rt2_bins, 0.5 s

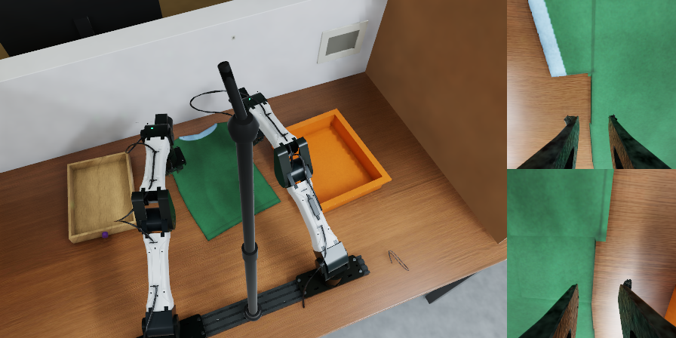R 531 -186 51, 12 1 -99, 9 -100 0, 28. L 508 103 57, 10 -3 -100, 9 -100 4, 27. Camera -263 95 1187, 51 -19 -84, -35 -94 0

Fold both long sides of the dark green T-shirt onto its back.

0 126 129 115 127 136 123 188 126 126 114 129 133 128 187
